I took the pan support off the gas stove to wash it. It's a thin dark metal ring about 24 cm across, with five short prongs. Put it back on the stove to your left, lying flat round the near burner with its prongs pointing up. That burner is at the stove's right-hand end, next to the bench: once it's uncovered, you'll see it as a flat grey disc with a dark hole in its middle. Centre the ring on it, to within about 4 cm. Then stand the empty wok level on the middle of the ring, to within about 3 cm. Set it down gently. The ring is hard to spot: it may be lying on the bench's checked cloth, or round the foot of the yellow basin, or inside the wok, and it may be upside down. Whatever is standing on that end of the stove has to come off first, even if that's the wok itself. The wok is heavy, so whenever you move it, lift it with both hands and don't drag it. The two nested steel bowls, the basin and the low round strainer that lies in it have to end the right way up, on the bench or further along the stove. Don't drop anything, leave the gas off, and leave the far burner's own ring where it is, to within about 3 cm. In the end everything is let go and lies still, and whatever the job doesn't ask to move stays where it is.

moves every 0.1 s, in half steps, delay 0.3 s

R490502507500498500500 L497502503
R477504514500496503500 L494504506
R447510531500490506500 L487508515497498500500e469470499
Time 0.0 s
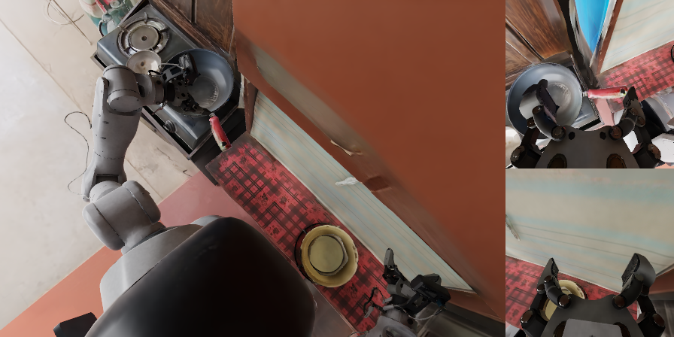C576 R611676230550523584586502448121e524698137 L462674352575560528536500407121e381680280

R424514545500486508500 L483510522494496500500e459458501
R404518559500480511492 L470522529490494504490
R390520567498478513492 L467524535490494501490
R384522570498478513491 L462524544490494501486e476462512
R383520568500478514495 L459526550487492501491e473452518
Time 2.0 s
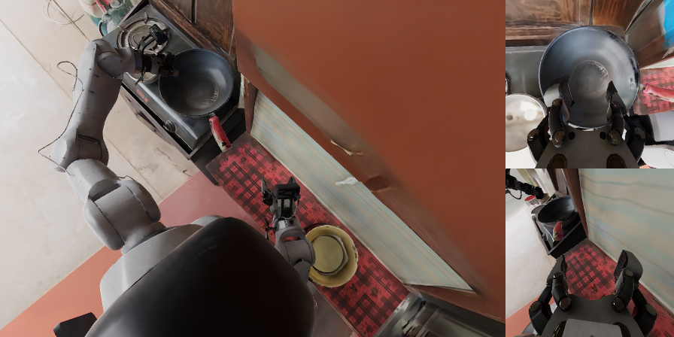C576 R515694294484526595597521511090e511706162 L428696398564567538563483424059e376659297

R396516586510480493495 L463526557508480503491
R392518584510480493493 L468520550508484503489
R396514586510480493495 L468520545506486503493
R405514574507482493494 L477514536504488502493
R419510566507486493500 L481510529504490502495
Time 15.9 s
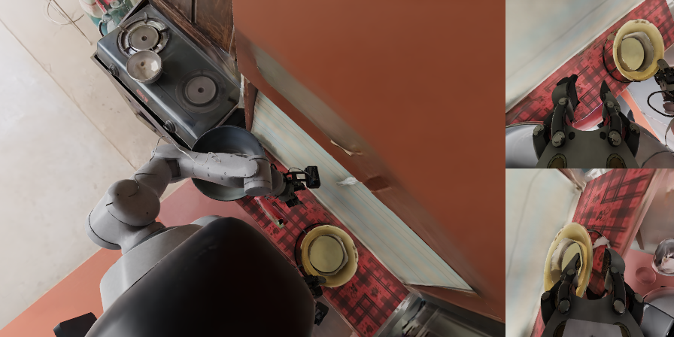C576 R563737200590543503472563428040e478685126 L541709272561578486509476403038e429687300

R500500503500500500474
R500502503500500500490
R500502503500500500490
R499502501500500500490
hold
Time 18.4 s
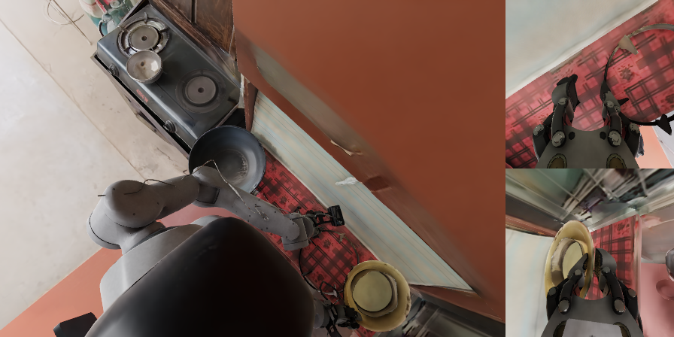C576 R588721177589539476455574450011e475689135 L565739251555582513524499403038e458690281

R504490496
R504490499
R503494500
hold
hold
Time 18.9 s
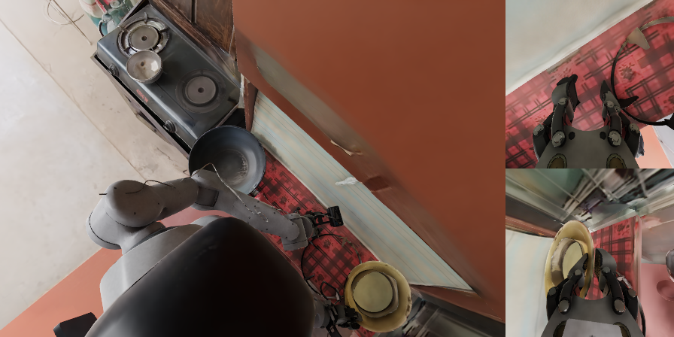C576 R589720177589538476455574451011e475689135 L565741251555583512524498403038e457691279

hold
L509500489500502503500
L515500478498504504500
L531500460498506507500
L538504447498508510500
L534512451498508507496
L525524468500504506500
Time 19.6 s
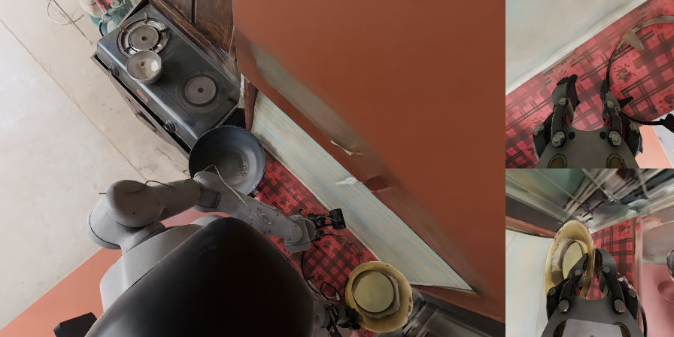C576 R589720177589537476455575451011e475689135 L567741247553584510522498403038e460690277

L510532487
L502528496
L497524500
L496520498
L499510499500500500466
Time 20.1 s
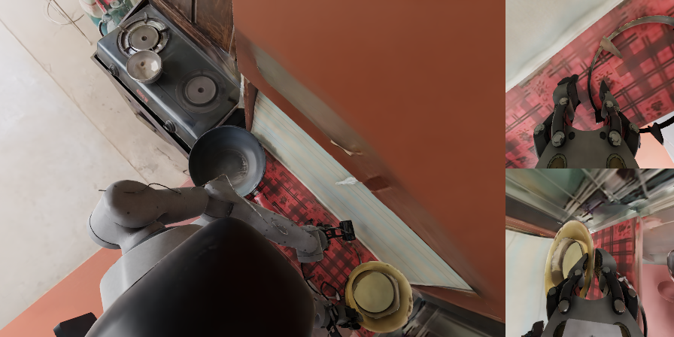C576 R589720177589537476455575451011e475689135 L574745239550586508518498402035e469687269

L499506499500500500466
L499502499500500500480
hold
hold
hold
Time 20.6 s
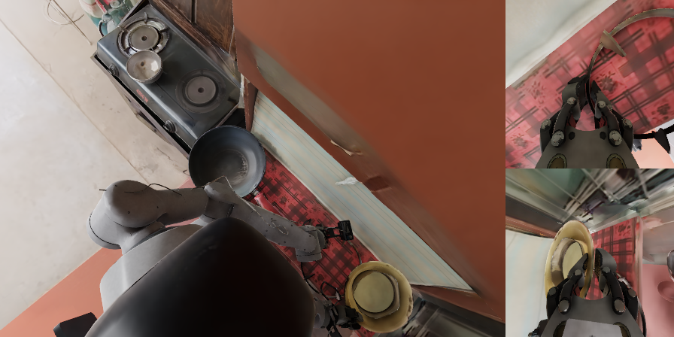C576 R589720177589537476455575451011e475689135 L573748239550586508518498402005e468688268

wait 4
L496490501494502500497
L494476503487500498497
L495456513486498497497
L497440517487498495497
L487436535500498497497
L478436552516498499497
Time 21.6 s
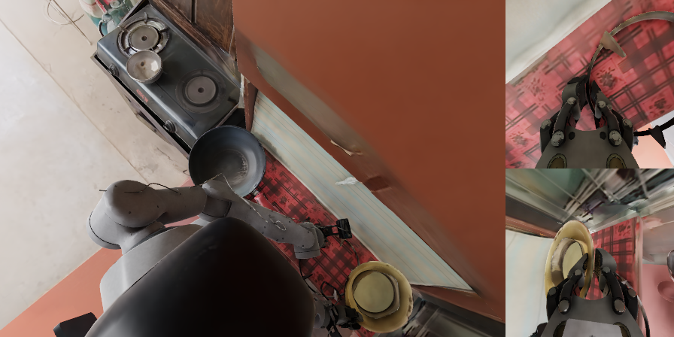C576 R589720177590537476455575451011e475689135 L571746239549587503518493402005e466689271

L472440557523498500500
L471440553523498500500
L481452541516498499500
L500500500500500500500
L500500500500500500500
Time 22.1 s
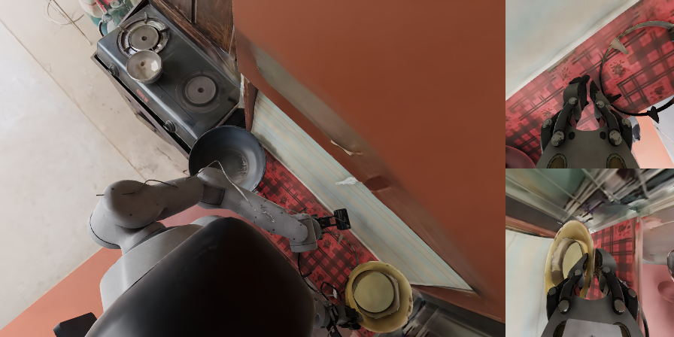C576 R589720177590537476455575451011e475689135 L564733249548587510520500402000e463687280

L496494504
L503486509
L504494504
L504494504
L504494504
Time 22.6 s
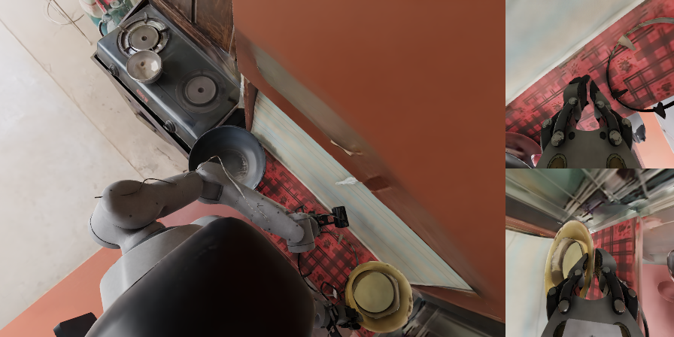C576 R589720177590537476455575451011e475689135 L562730252547587514521504402000e463686284

L504496496500508497514
L502500487499518496506
L495508472494536494506
L492514460493548493500
L490516457493552493508
L490516455493556493506
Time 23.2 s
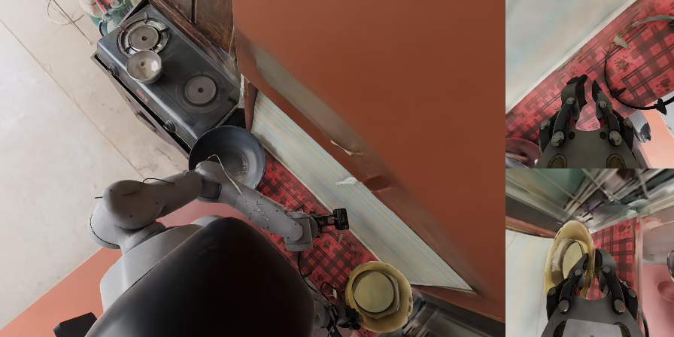C576 R589720177590537476455575451011e475689135 L562730249550586508509503400007e461686285

L490516457495556491509
L492516460495556491507
L492516460495554491510
L492516463495552491507
L495514474496538496506
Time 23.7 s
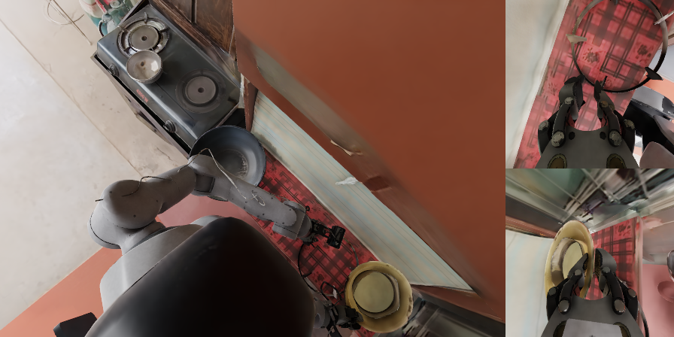C576 R589720177590537476455575451011e475689135 L558734237553581475458499409017e456686291

L499510487499522499500
L502502490499510499500
L502498496
hold
hold
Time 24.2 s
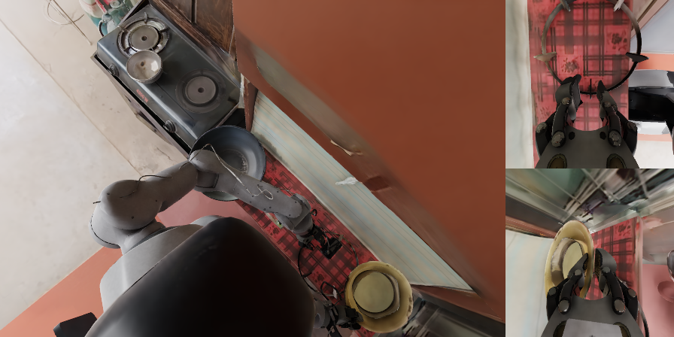C576 R589720177590537476455575451011e475689135 L556737230544577455429498429027e458683293

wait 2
L501512499
L500526497
L496538496
L493542493
L494534494
L497526497
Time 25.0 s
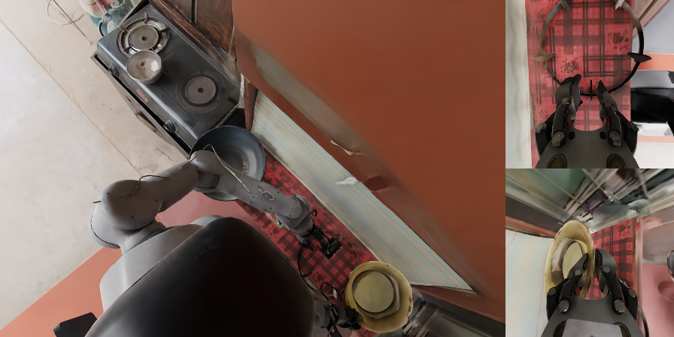C576 R589720177590537476455575451011e475689135 L556740230544577454429499429027e458684293

L497516500501502501474
L494510500501500501474
L497506500500500500486
L497506500
L497506500
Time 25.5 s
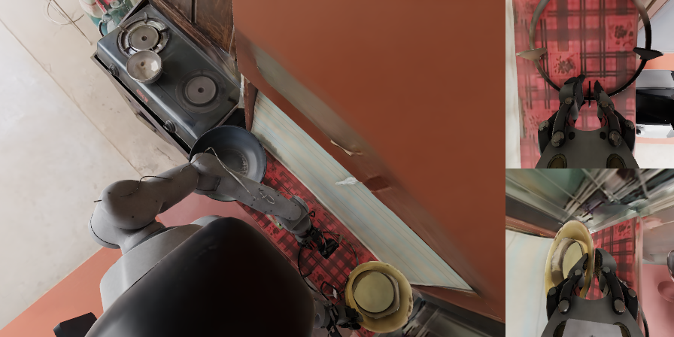C576 R589720177590537476455575451011e475689135 L556745229544577454429499430009e458685291

L496506501
L496506501
L496506501
L496506501
L496506501
L496506501
L496506501
L496506501
L496506501
L497496500
L497486500
L500468500
L506454500
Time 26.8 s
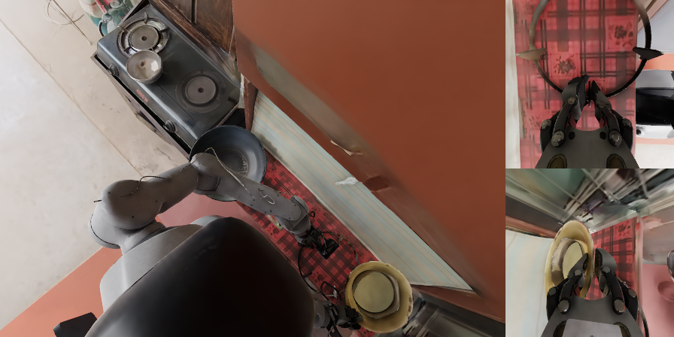C576 R589720177590537476455575451011e475689135 L556745229544577454429499430004e458685291

L510454499
L510460499
L506476500
L506486500
L506492500
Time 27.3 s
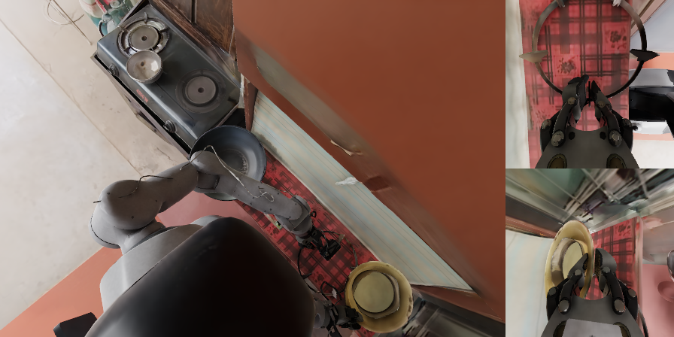C576 R589720177590537476455575451011e475689135 L555739229543578454429498430004e458684292

L506492500
L506492500
L506492500
L504494499
L501496499
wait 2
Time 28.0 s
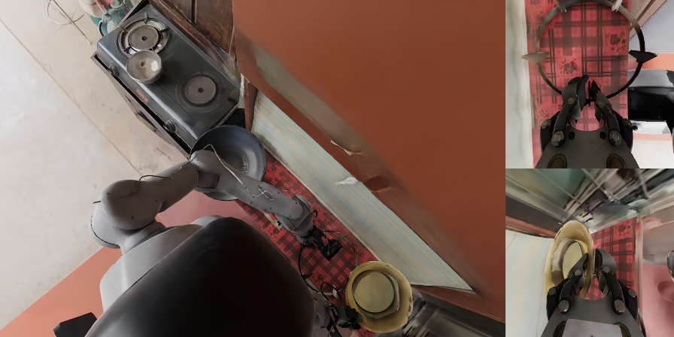C576 R589720177590537476455575451011e475689135 L556737229544577454429498430004e458683293

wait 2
L497488508
L494478517501500501498
L489460532504500502498
L484446541504500502498
L481438546504498502498
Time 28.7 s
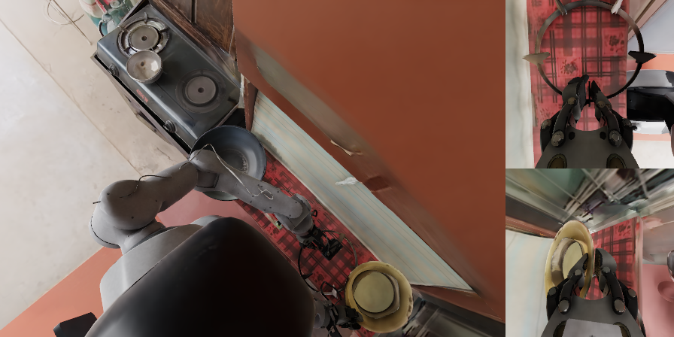C576 R589720177590537476455575451011e475689135 L556735230544577454429498430004e458683294

L478438546
L475436543
L472438543500498500498
L479452534e477494516
L485466525e483498511
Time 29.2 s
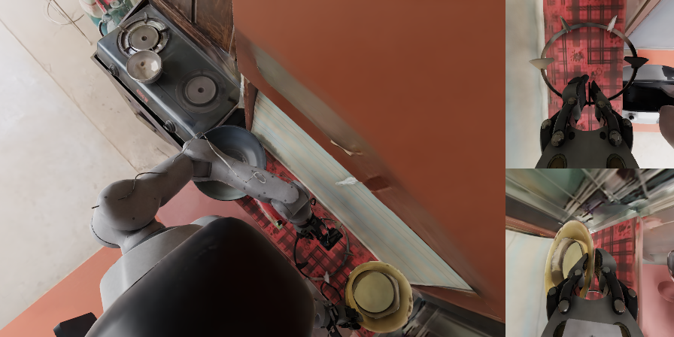C576 R589720177590537476455575451011e475689135 L551723238542579456429498429004e454679301

L491486511
L496498504
hold
hold
hold
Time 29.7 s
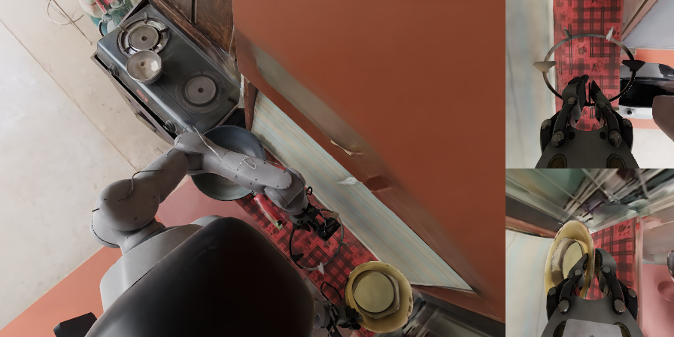C576 R589720177590537476455575451010e475689135 L546712246543579456430498428004e449677306

hold
hold
hold
hold
L496488501503500500498
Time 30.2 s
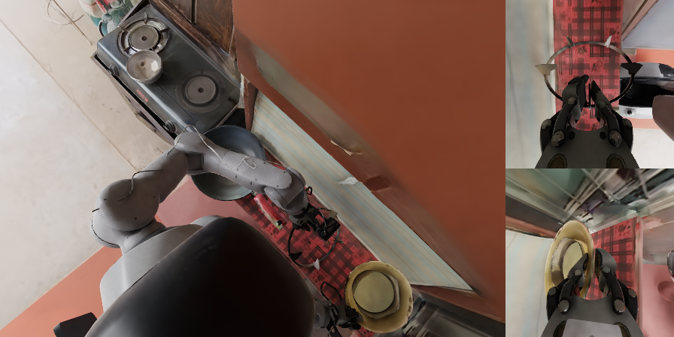C576 R589720177590537476455575451010e475689135 L546712246543579456430498428004e449677306

L491476503506502500498
L483444505508506500498
L476420509514510500498
L473396512518512499498
L467386515518514499498e526412547
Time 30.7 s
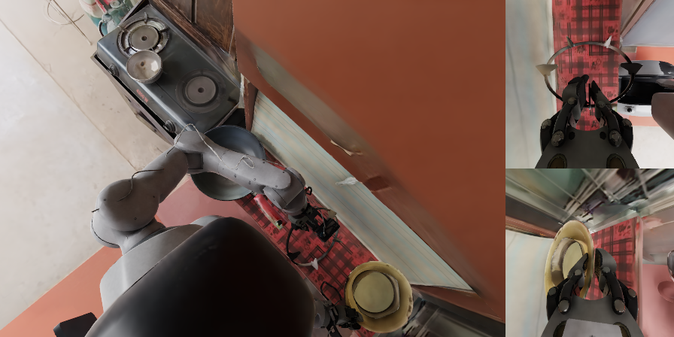C576 R589720177590537476455575451010e475689135 L544709246541581458429499430004e450674307

R494508503499496501490 L460386525516510499498e509404553
R490518507497494503490 L452394540517506500498
R481536512496490504490 L444410551508500500498
R476548518494488506490 L438420562501492499498
R473554518493488507490 L430440578494484500498e397442546
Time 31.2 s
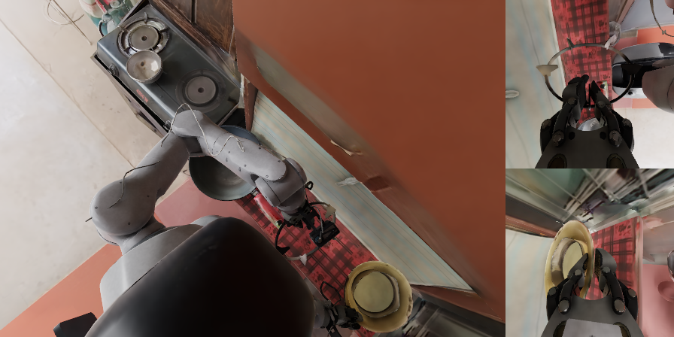C576 R588720177590537476456575450010e475689135 L533684250535587465422506438004e452659317

R474552519493488507490 L427452586492482500498e375448537
R481544512494490503490 L426468593489476500498
R489536508497494503490e493498504 L426478593484474501498
R493526501e491500508 L422486592483472502498
R496520498 L419486592486468503498e342444468
